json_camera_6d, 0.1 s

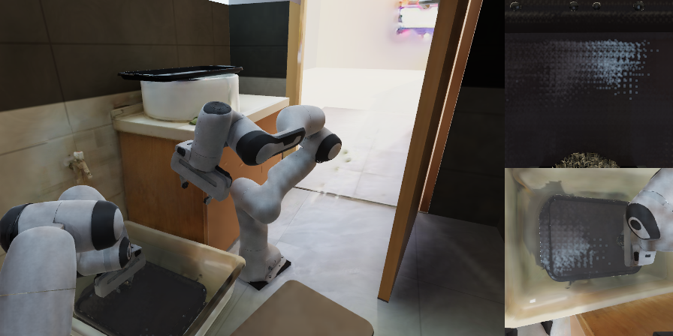R -171 74 894, -30 81 51, -81 -50 32, 78. L -484 449 1116, 0 93 37, 46 -33 83, 31. Camera 864, 0 -93 -38
{"right": {"position": [-0.171, 0.074, 0.894], "rotation": [-0.511, 0.320, -0.798, -0.807, -0.498, 0.317], "gripper": 0.078}, "left": {"position": [-0.484, 0.449, 1.116], "rotation": [-0.888, -0.166, 0.430, 0.461, -0.327, 0.825], "gripper": 0.031}}

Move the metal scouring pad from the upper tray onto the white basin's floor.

{"right": {"position": [-0.171, 0.074, 0.894], "rotation": [-0.511, 0.320, -0.798, -0.807, -0.498, 0.317], "gripper": 0.078}, "left": {"position": [-0.486, 0.444, 1.117], "rotation": [-0.891, -0.164, 0.424, 0.454, -0.336, 0.825], "gripper": 0.024}}
